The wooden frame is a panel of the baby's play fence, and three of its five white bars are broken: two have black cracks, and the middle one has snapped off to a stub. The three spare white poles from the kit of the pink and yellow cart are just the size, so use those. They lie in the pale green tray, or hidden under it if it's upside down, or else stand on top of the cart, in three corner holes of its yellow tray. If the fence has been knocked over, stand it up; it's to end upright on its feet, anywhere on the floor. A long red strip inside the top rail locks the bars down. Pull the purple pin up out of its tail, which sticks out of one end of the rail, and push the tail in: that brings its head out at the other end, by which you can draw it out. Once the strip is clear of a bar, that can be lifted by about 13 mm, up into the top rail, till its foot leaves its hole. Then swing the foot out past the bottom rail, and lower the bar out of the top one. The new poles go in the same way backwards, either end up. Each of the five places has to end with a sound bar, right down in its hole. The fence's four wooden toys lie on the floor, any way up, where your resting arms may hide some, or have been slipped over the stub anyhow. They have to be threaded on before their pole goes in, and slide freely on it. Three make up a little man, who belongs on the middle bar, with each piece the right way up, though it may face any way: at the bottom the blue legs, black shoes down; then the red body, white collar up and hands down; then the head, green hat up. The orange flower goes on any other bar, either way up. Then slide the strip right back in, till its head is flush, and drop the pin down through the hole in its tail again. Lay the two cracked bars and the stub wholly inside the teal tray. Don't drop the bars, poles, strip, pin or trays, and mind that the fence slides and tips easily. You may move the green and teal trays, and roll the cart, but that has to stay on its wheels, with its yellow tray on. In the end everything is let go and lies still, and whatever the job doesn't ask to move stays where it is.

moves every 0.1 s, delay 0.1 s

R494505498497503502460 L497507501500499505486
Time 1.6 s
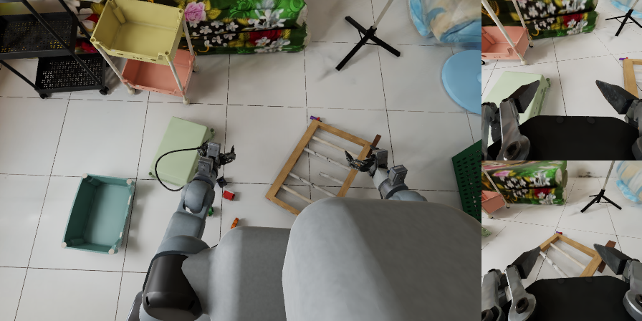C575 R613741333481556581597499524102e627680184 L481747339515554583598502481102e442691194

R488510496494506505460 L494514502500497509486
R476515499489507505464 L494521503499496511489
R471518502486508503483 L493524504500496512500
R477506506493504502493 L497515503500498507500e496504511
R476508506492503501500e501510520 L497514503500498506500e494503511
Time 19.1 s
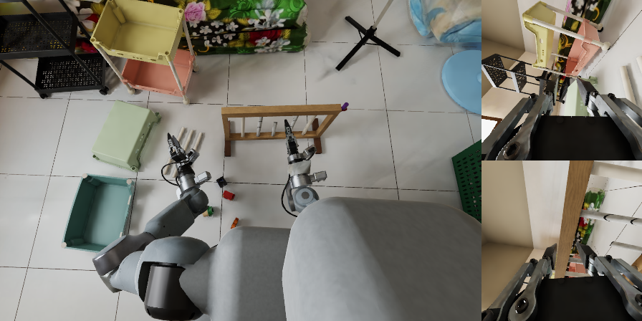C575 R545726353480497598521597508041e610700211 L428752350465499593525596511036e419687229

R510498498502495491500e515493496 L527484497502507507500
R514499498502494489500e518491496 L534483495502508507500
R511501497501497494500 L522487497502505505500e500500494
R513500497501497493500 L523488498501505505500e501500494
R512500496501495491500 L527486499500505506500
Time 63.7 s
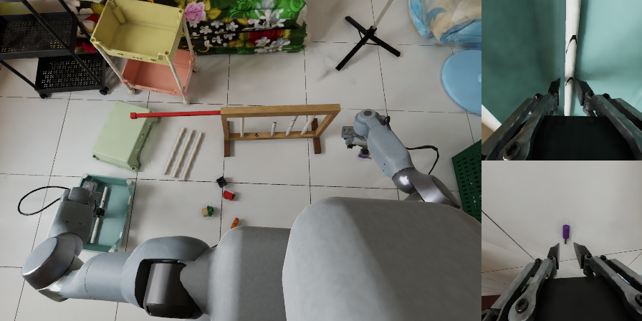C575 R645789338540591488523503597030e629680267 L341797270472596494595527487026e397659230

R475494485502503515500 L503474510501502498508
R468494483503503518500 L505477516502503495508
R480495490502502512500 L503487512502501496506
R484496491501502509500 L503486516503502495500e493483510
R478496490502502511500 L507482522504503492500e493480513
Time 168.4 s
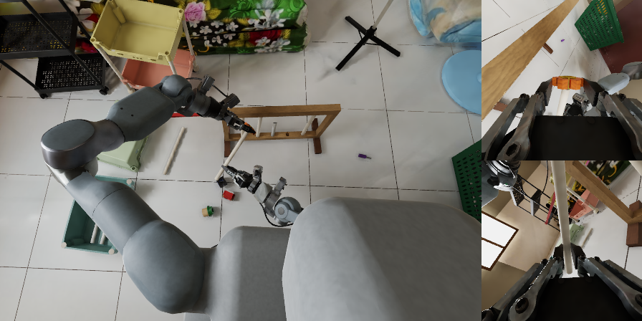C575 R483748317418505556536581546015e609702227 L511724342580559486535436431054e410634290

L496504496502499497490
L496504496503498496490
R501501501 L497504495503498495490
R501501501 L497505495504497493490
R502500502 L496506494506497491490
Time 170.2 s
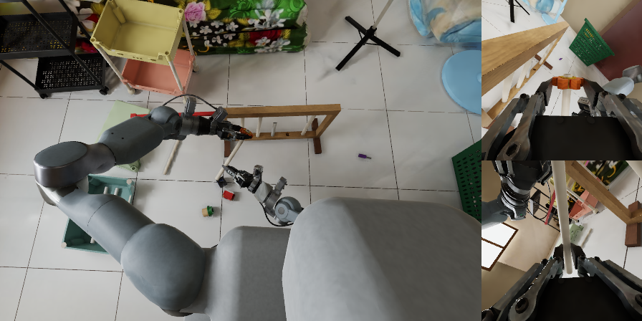C575 R483748317418505557537581546015e609702227 L508728338592538504528441424054e404639280

L485520483
L484520483
L484520483
L490513490
L491512491
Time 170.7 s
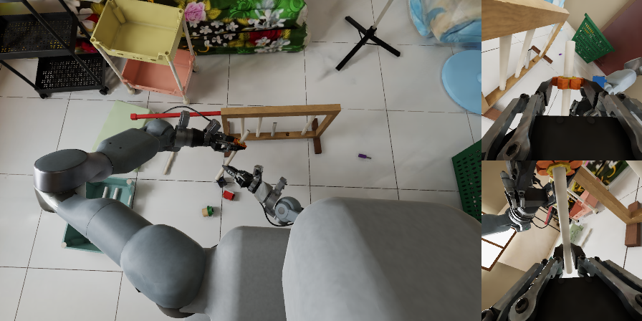C575 R483749317418505557537581545015e609702227 L502736331592538504528441425054e402641277

L491511492
L489514490
L492510493
L494508494
L494507495
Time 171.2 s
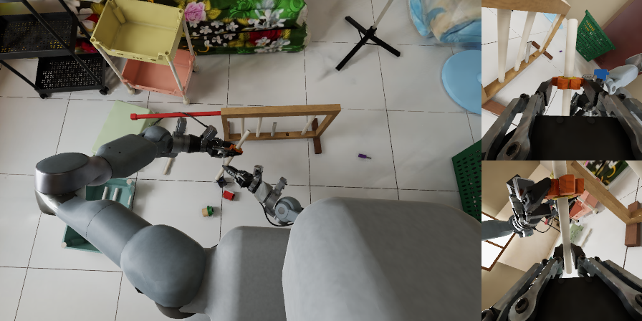C575 R484749317418505557537581545015e609702227 L499740327592538504528441425054e402642275

L493508494
L494507495
L494507495
L494507495e498505494
L495506496e499505495
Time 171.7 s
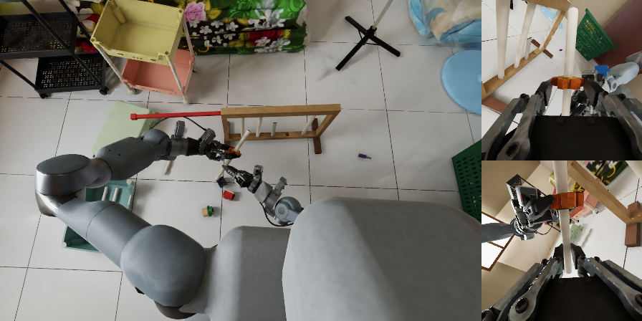C575 R484749317418505557537581545015e609702227 L497743325592538504528441424054e402643275

L497503499499500500516
L498501500499500501516
L499502500499500501514
L500501500500500500505
hold
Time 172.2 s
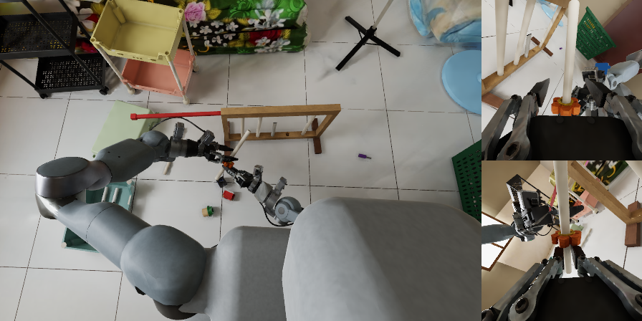C575 R484749317418505557537581545015e609702227 L496744324592539504528440425068e401644273

hold
hold
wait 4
R513505505502501496490 L489494501
R526509511504503491490 L478488502
R522507510503502493490 L480491505
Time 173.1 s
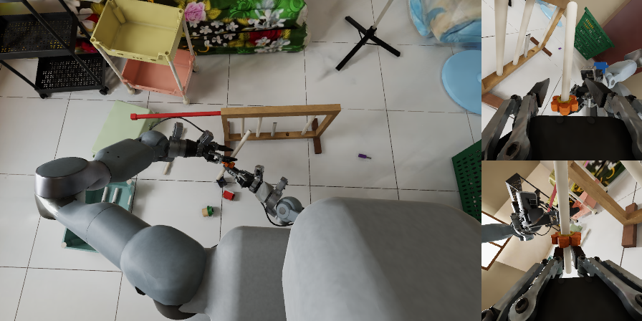C575 R486750318419508558540579546015e610701227 L494742324593538503527440425068e401644273

R521503511503502494490 L489496504
R527506512505503492490 L494496501
R535510515506504490490 L491495502
R524507511503503493490 L492496503
R524506511504503493490 L495496503
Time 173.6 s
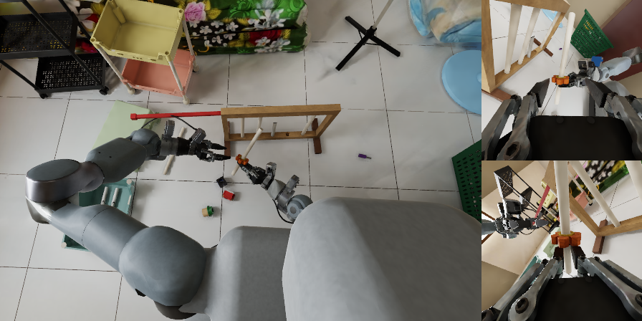C575 R499755323423515562553569549015e618698227 L489740325592538504528440425068e399641271

R528507512506503491490 L496496502501499500500
R536511514506504490490e510495494 L495495502502499500500
R524506511504503493490e505497494 L497496501
R525509509504504493490 L504497501502499499468
R529511510505505492490 L511497502504499498468
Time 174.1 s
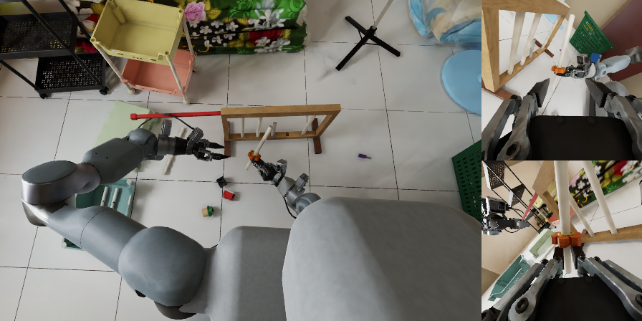C575 R512758328429520568565556552015e622696226 L488738325592538505528441424065e398640270

R536515512506506490490 L514497500504499498476
R525512508504503493490 L511498499502500499493
R524513509503504493490 L520496500505499497500
R529514513505505492490 L531495502508498496500
R535516516506506491490 L539495497508498495500
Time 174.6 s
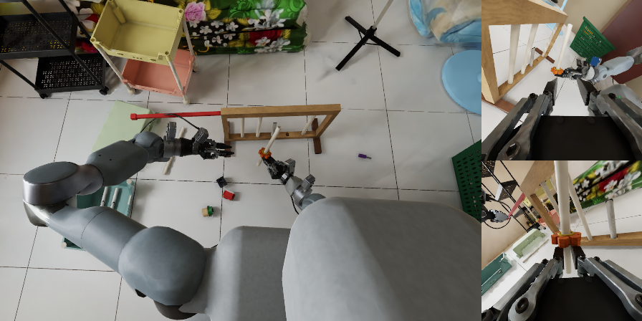C575 R524763333437523574575542551015e624695225 L495737327594534511528447420037e399642270

R526513512504505493490 L527496498506499496500e502512496
R524511514503505493490 L526496497506499496500e503514496
R527512518504506492490 L531496502508497495500
R531514522505507491490e489506498 L540494498509498494500
R522511515504505494490e489506496 L528496497506499497500
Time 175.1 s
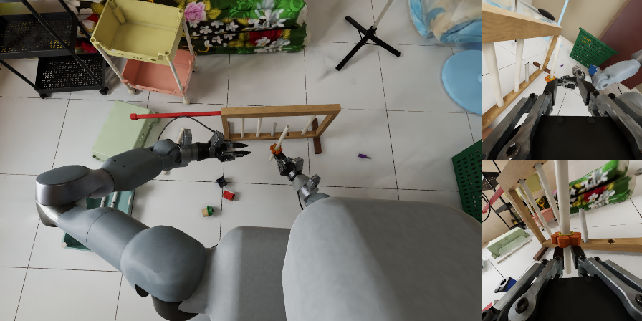C575 R537769340448524582585527546015e623695226 L511735327595524519528457414037e401648270

R523513515503506495490 L526496498506499497500
R525515516503507493490 L529495501508498496500
R524513519503507493490 L533496498507499495500
R520509517503505494490 L526497499506499496500e508517499
R513506511502503496490e490505499 L515498500503499498500e504513496
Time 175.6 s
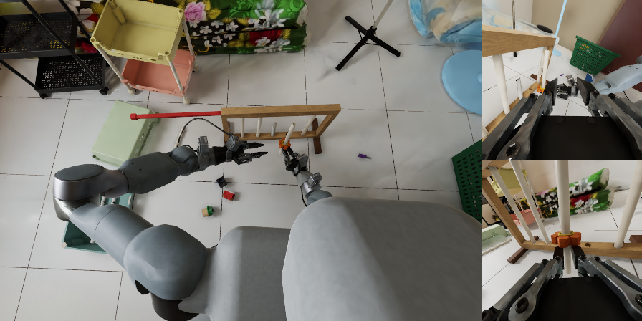C575 R548775348459524588591514539015e619698227 L526733327596515523527466410037e405654272

R511506509501503497490e490505497 L511498501502498498500
R511507508500504498490 L512498501503499499500
R511508506500503498490 L513498499503500498500
R509505506501502498490 L510498500503499498500
R508503507501502498490 L508500501
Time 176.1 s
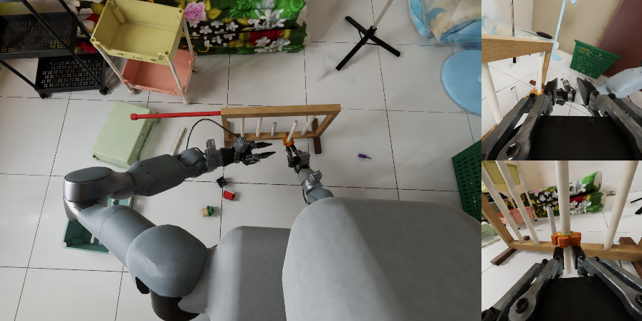C575 R552777352464524590593509535015e615700227 L532732327596510526528470409037e407659272

R507503507501503498490 L507500500502500500500
R507503506501502498490e491504499 L508498500503500499500e502510494
R506504506501502498490e491504498 L508498501e502511492
R508505503 L505500501
R504504500 L501500502
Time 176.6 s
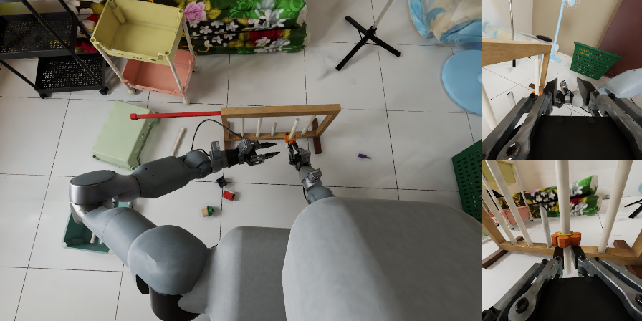C575 R555778355467524591594506533015e612701228 L536732327596508527528472408037e409662271

R502502500
R502502500
R501501500
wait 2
R501500504
R500499509
R500499513
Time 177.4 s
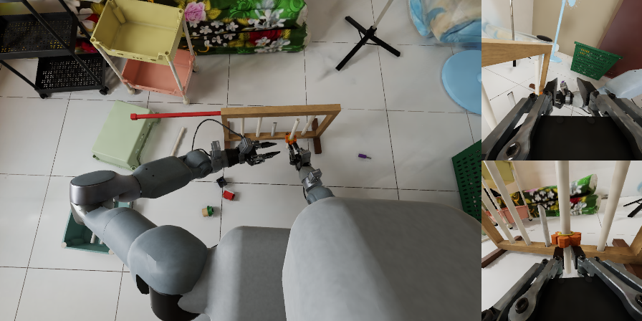C575 R555779356467524591595505532015e612701229 L536732327596508527528472408037e409662271

R501498514501500500490
R502499513
R502499511501500499490
R501499508e492503502
R501500504e493502499
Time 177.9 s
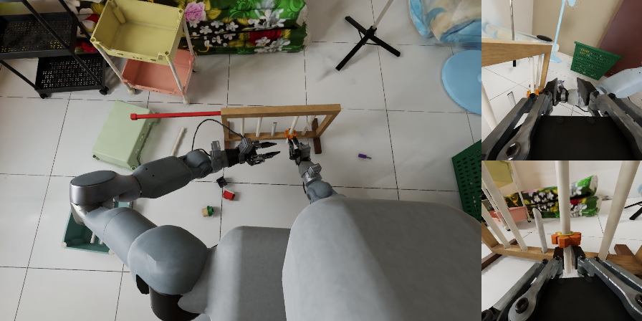C575 R555778361467523592594504533015e610701232 L536732327596508527528472408037e409662271

R502502500
R502501498
R501497499
R501493500
R502492500
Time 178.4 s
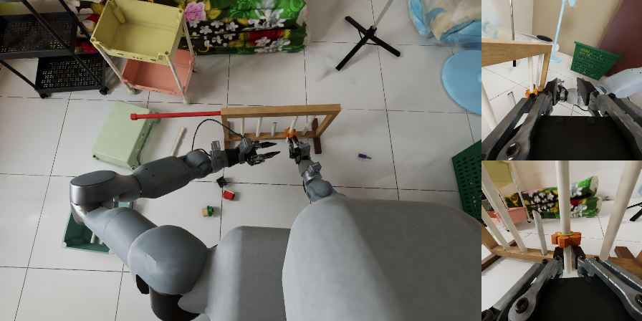C575 R555777362467523592594504533015e609702232 L536732327596508527528472408037e409662271

R501495500
hold
hold
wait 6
R501496500
R501491500
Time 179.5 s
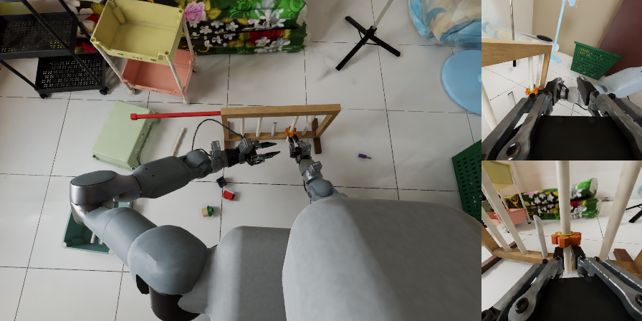C575 R555775362467523592594504533015e611701231 L536732327596508527528472408037e409662271

R500487501
R499486501
R499491505503501500490
R500496508505500500490
R500501510506500500490
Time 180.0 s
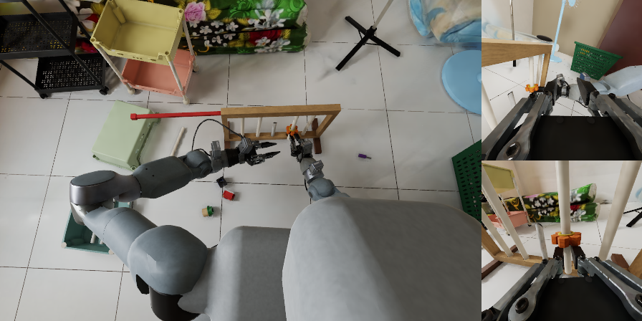C575 R556770363468521592595503532015e612701230 L536732327596508527528472408037e409662271

R500501511506500500490
R500505507503500500490
R500508504e488504505
R500508502501500500490e488504503
R500505503
